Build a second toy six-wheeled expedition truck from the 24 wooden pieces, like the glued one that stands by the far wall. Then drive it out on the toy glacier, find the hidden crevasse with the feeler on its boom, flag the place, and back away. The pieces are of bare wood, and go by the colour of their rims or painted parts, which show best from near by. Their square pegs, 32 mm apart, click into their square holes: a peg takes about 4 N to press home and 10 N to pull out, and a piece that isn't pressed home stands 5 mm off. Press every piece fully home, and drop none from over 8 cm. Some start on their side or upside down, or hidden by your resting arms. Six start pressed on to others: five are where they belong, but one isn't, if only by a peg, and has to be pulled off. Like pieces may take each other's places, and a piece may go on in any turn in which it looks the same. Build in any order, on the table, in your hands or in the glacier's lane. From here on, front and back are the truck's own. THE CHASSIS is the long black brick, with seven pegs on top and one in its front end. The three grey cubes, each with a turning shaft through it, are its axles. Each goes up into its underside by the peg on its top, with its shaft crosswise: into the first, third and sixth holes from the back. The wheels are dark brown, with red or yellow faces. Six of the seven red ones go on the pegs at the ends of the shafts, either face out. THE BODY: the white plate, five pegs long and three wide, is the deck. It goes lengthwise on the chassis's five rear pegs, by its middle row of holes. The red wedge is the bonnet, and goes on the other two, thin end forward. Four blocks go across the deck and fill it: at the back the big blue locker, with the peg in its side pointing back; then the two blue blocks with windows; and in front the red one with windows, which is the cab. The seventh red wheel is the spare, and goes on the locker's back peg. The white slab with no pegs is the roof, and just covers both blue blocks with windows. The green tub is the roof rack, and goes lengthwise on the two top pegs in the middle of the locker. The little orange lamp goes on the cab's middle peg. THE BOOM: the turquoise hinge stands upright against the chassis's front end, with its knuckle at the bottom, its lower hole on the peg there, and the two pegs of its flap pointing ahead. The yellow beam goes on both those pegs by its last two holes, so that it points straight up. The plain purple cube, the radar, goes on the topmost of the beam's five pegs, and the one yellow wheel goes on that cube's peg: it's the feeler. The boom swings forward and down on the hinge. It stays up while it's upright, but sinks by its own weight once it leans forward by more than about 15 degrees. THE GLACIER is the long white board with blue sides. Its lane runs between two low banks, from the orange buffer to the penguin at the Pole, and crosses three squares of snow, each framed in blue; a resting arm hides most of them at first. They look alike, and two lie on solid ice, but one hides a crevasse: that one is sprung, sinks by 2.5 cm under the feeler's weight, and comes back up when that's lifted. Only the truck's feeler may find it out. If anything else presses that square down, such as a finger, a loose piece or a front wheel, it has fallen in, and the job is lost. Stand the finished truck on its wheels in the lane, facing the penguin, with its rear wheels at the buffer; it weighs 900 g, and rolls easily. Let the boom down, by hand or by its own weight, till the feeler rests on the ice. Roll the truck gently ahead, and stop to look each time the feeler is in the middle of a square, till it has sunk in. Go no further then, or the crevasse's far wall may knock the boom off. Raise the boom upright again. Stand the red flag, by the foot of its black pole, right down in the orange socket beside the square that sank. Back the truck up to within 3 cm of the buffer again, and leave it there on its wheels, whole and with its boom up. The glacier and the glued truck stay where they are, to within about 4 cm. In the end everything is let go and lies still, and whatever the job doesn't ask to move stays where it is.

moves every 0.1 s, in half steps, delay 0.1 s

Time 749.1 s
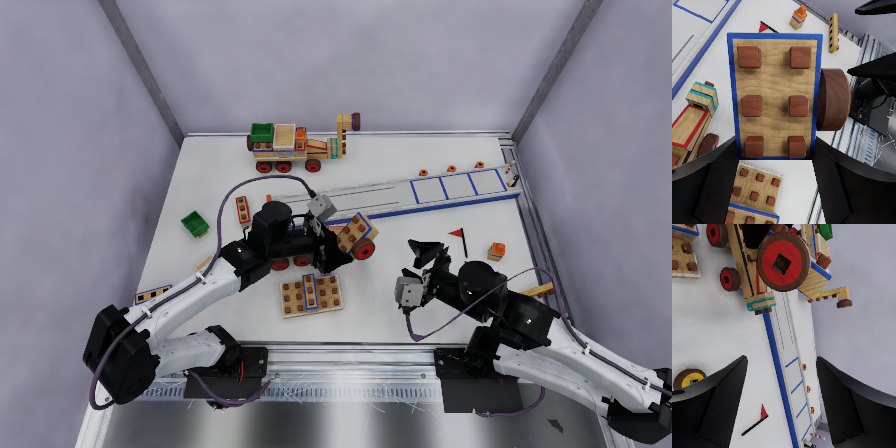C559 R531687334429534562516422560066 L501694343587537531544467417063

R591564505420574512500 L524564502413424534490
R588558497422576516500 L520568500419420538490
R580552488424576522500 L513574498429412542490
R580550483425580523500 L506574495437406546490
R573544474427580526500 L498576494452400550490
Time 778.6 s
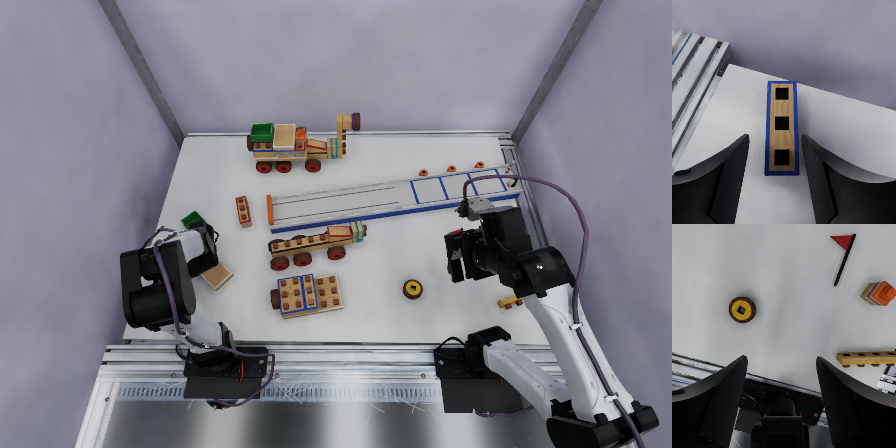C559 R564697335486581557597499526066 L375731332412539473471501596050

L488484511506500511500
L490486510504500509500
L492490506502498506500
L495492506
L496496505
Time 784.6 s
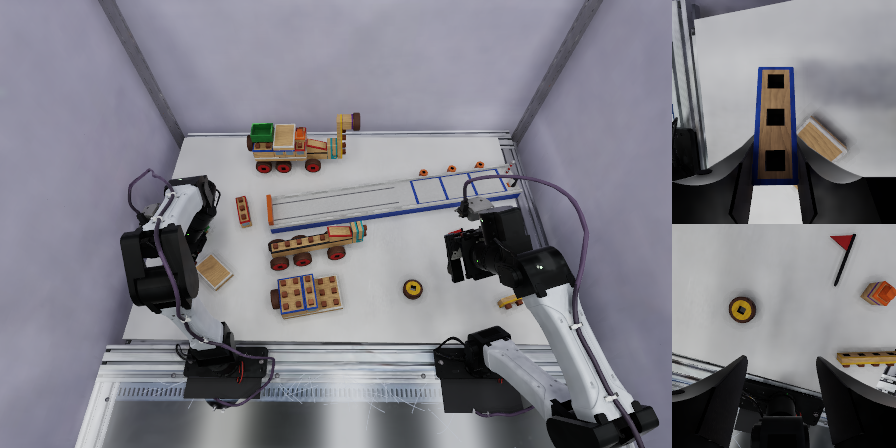C559 R564697335486581557597499526066 L394723350439576476507535593031

L611494529466548411490
L611492532471550410490
L608496535475552409490
L606498539479556408490
L601504542487558408490
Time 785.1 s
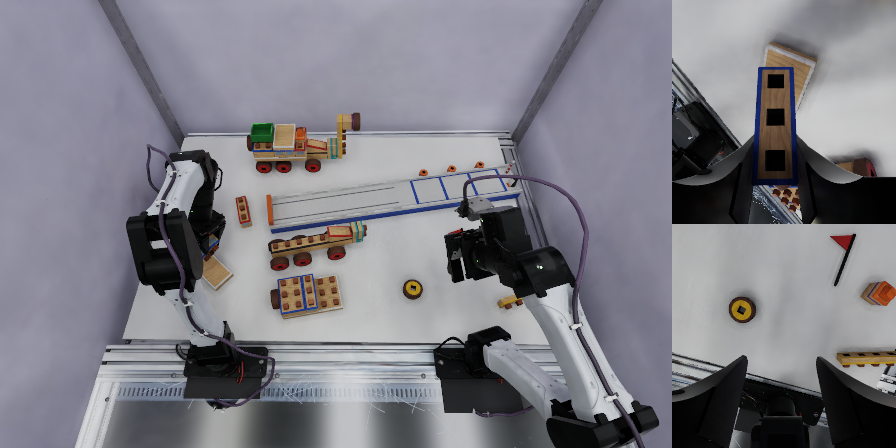C559 R564697335486581557597499526066 L410720358473593476549535579031

L596508546492558409490
L582524544497552415490
L570536540500546423490
L549550523497530442490
L536558511497516460490
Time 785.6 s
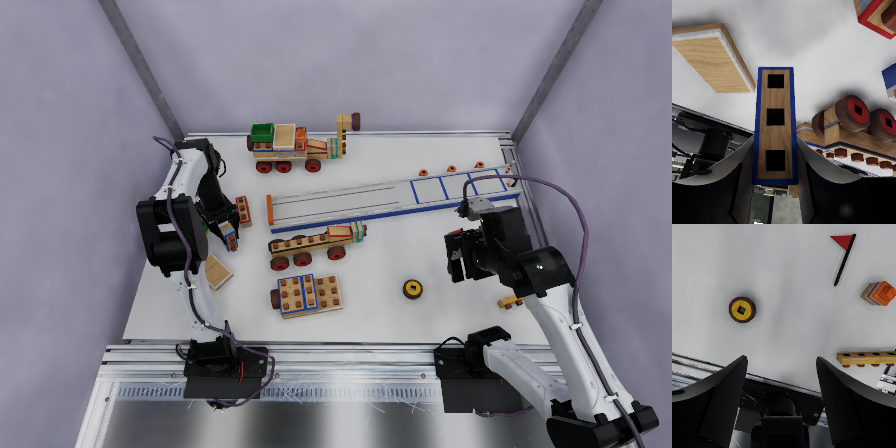C559 R564697335486581557597499526066 L423723366506596474582510557031

L522554506497506475490
L517550500495500484490
L513540500495496486490
L514532502496496488490
L512524503498496487490
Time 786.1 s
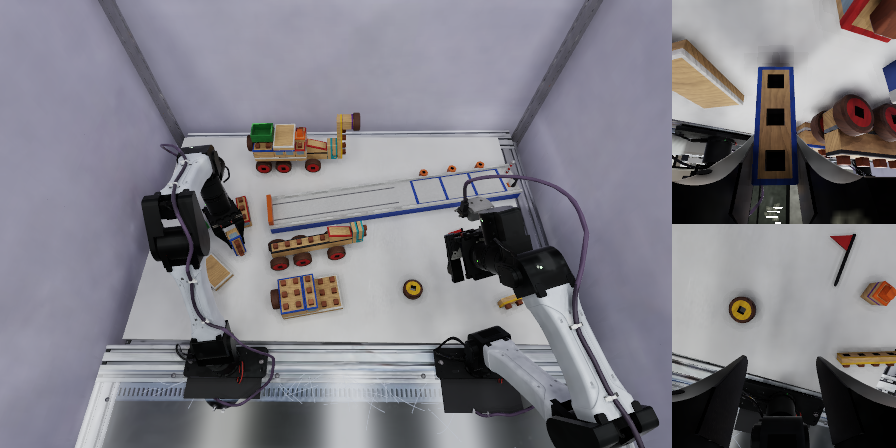C559 R564697335486581557597499526066 L425728365512595472586504551031

L512522503498496487490
L512520503498494487490
L513520500496494488490
L510518500497494490490
L507512500497496492490
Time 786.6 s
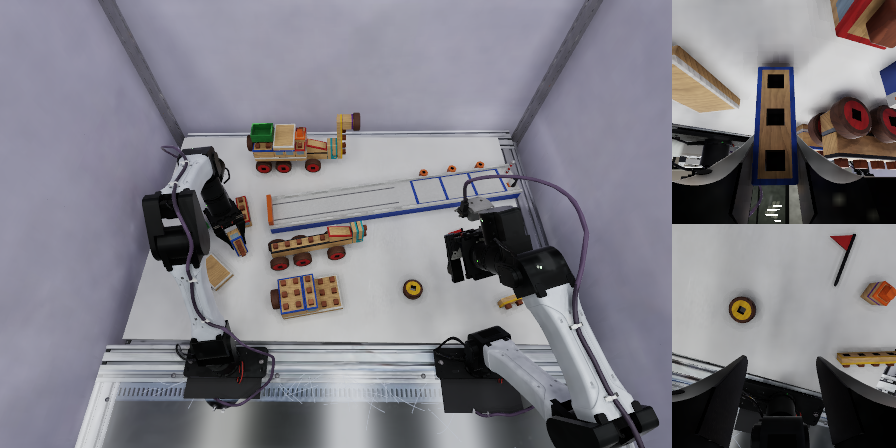C559 R564697335486581557597499526066 L426730366515595471585502552031

L504504502
L504504502
L504502502
L504502502
L504502502
L504502502
L504502502500500500516
L504502502500500500516
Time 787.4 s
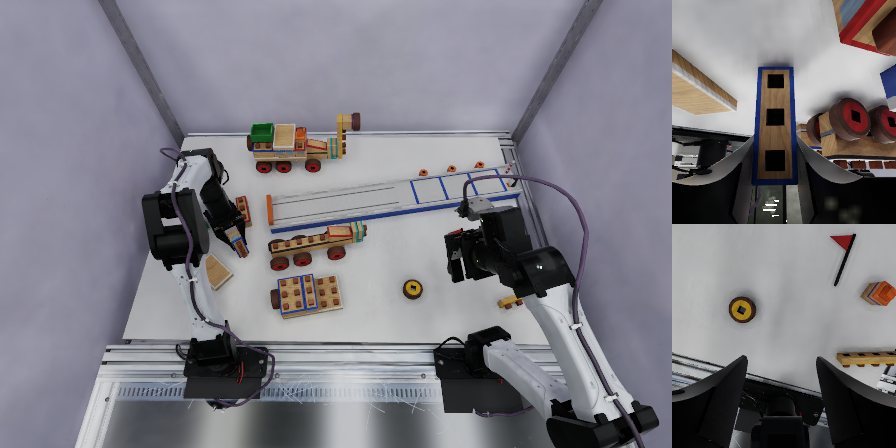C559 R564697335486581557597499526066 L426731365518594471585501553031

L502502503500500500515
hold
L496494501
L496492501
L496492501
L480486513498502504500
L463478525494502502500
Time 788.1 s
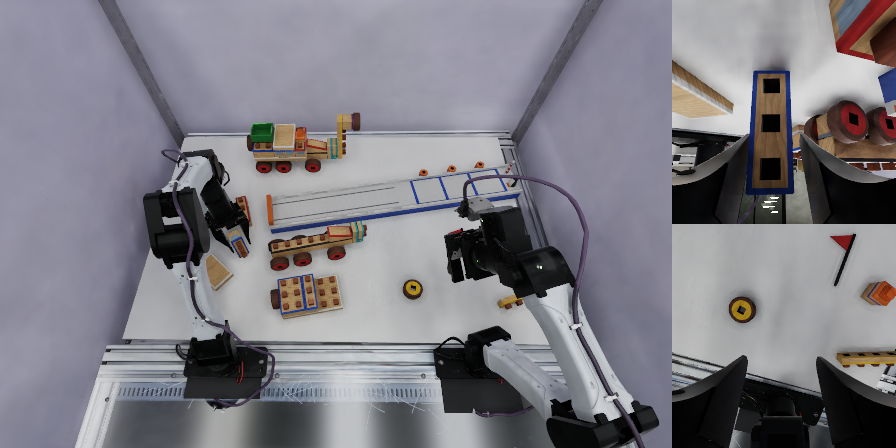C559 R564697335486581557597499526066 L427732366519593470584500554046

L450478557499502506500
L440488574503502510500
L451484569514502522500
L468474558525504531500
L495444536538506544500
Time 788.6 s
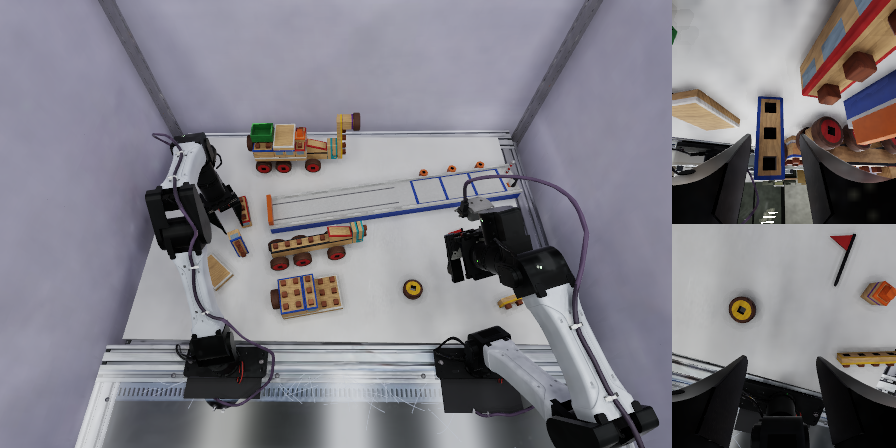C559 R564697335486581557597499526066 L420730380515596477584500554046

L509416536552506554500
L529384523568504562481
L536368515578500562481
L532384499581494559486
L527402493583488555500
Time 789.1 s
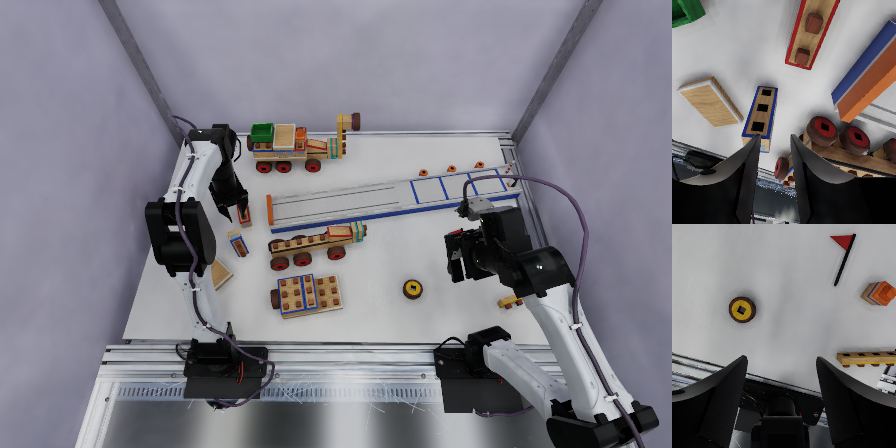C559 R564697335486581557597499526066 L426715380486599505587510548028

L520428487586484549500
L519438486589482543500
L515454486596480536500
L512462489601480529500
L507484490605480524500
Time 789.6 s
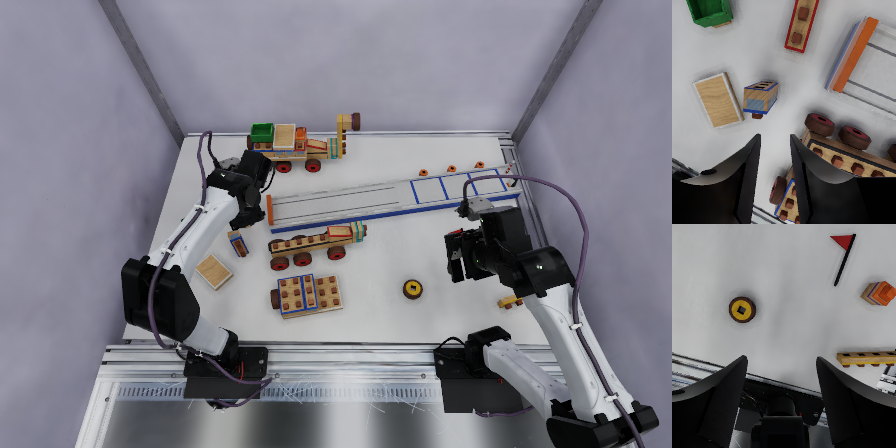C559 R564697335486581557597499526066 L434707368463582544585511551027

L508498491607480517500
L502528489601486515500
L498546487591490512500
L476556491565494514500
L464556495542494513500
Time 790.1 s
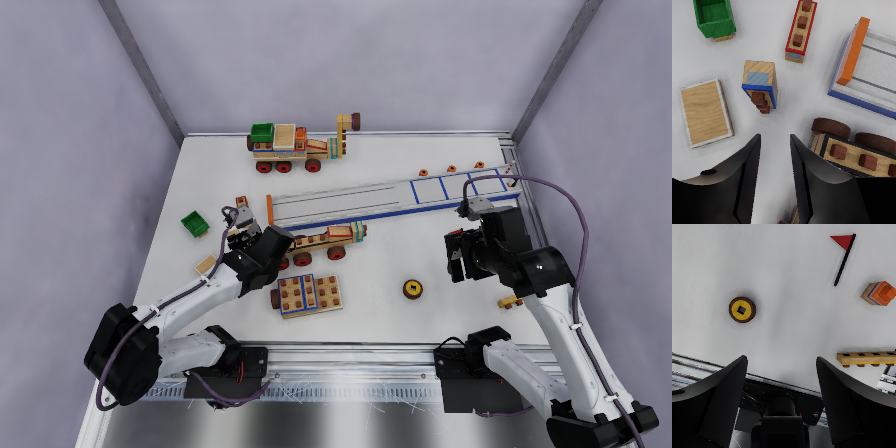C559 R564697335486581557597499526066 L436721357456550575587502550027

L471516511530492507500
L484486519527492503500
L493468525524492499500
L491472519518492501500
L488480511514490502500
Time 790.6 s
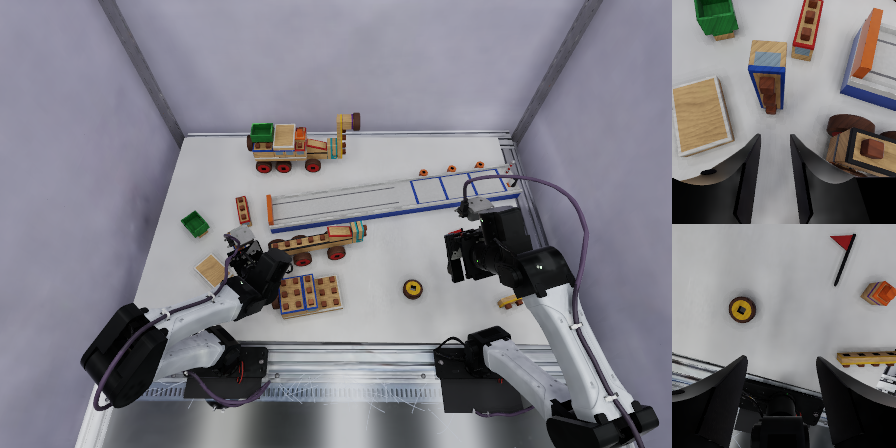C559 R564697335486581557597499526066 L433727356456540580588499548027

L486484508511490502500
L488488504510492503500
L491494502506494501500
L496498501
hold
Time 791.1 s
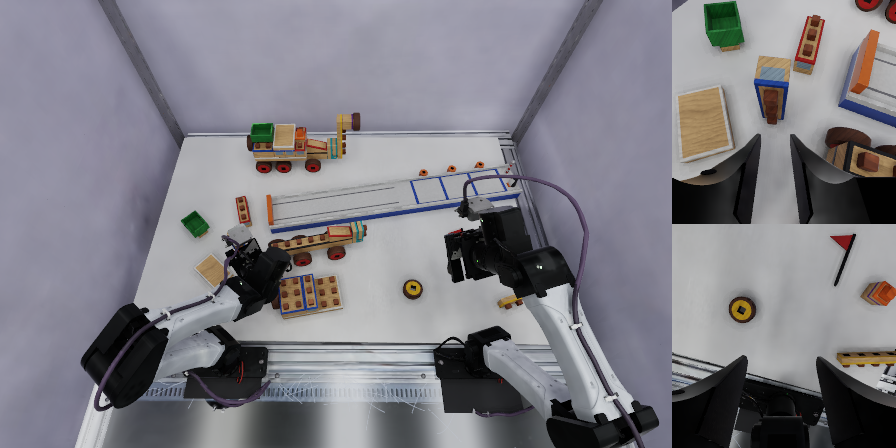C559 R564697335486581557597499526066 L432725357453535581586497552027

hold
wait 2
L491486512497506500500
L481472524496512498500
L475462536499518498500
L483460540503526500500
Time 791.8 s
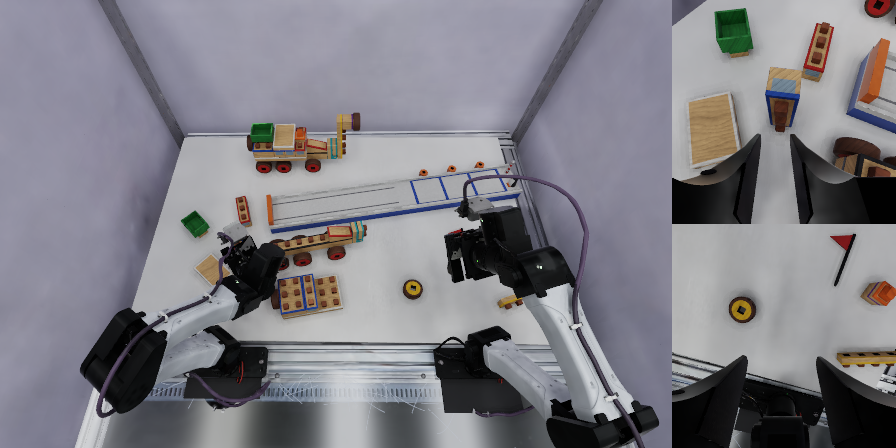C559 R564697335486581557597499526066 L428723358450535579584498554027

L503476530501528502500
L517492520498526501500
L525496514500522500500
L523496511500516497500
L518498507500512497500
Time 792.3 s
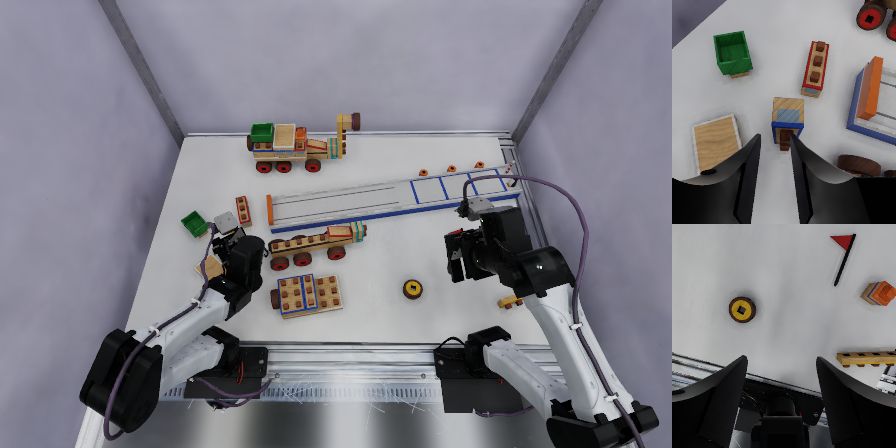C559 R564697335486581557597499526066 L425719362455534583588499548027

L518496507502510496500
L514496505502508496500
L511496504502506496500
L507498502
hold
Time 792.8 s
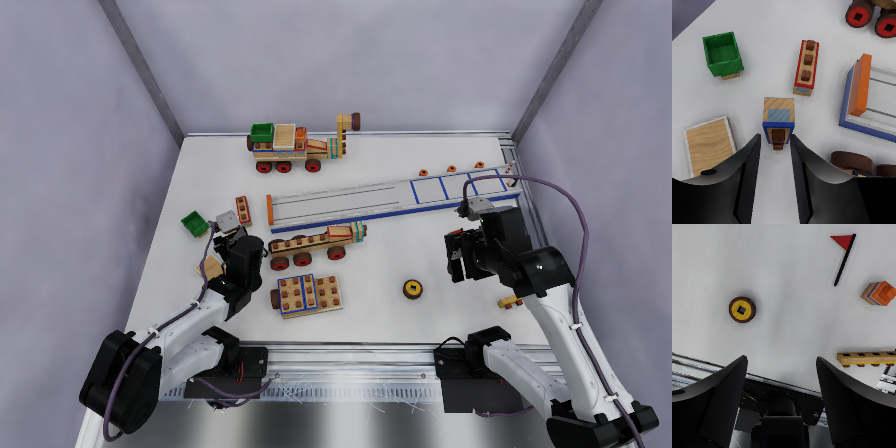C559 R564697335486581557597499526066 L427719363459534585590498544027

hold
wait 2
L504506489493500498500
L509510481488500494500
L512514476482502493500
L513510480484502492500
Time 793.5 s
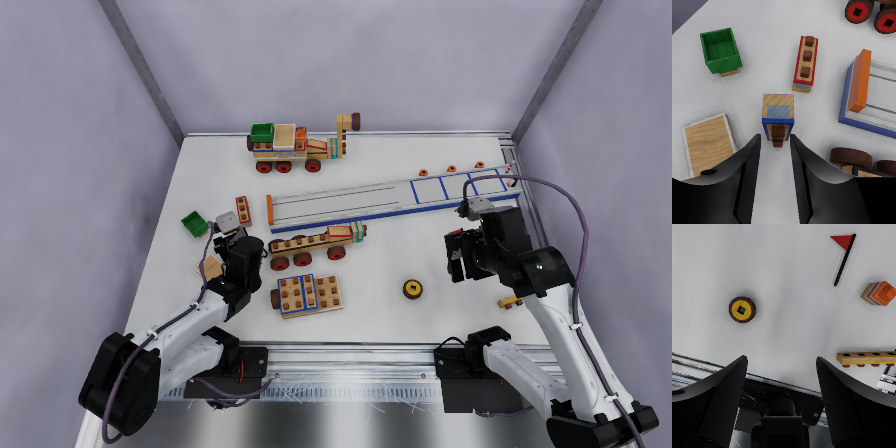C559 R564697335486581557597499526066 L427720362460537584590498543027

L514506485486500491500
L513502488487500490500
L512502486487498490500
L510502487488498491500
L510500487488498491500
